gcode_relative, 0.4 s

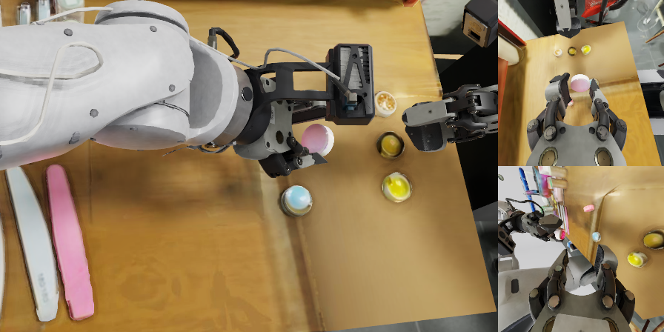R 376 -173 147, 3 83 -56, 12 -56 -82, 51. L 353 -49 146, 3 -83 -56, -99 4 -11, 34. Camera 137 204 704, 30 -29 -91, -8 -96 28

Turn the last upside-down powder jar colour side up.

T1 G91 G1 X-5.6 Y23.8 Z20.6 A15.0 B-1.3 C1.1 S51.0
T2 G91 G1 X10.9 Y-22.3 Z21.3 A-15.1 B-1.5 C-1.3 S0.0
